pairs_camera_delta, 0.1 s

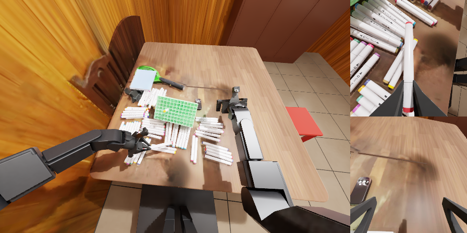R 300 -89 632, 11 -49 87, 99 -4 -15, 99. L -132 155 552, 67 38 64, 28 67 -68, 13. Base. Camera 646, 0 -50 -87

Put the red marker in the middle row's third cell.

R: position x=+0 y=+0 z=+0 grip=-1 | L: position x=+0 y=-14 z=-9 rotation rx=-5.3 ry=-4.6 rz=-4.8 grip=-13 | base forward=+0 left=+0 turn_left=+0.0
